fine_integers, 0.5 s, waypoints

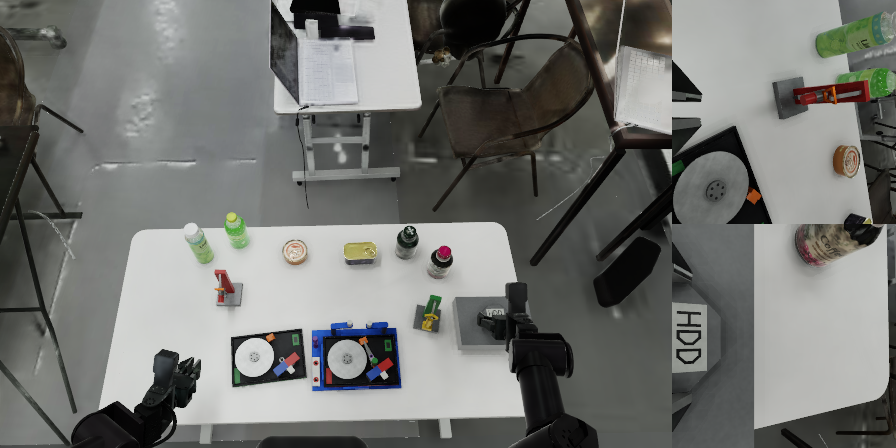R 554 -473 79, 57 2 -82, 4 -100 0, 76. L 383 321 151, 72 -17 -67, -23 -97 0, 12. Camera 70 -49 1437, 49 2 -87, 3 -100 0
55432,-47315,7910,-29843,-505,-9345,7615,38261,32066,15107,27699,-3304,12270,1206

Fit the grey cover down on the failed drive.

47784,-42091,23079,-29807,-557,-9427,3456,38251,32074,15102,27702,-3285,12267,1290
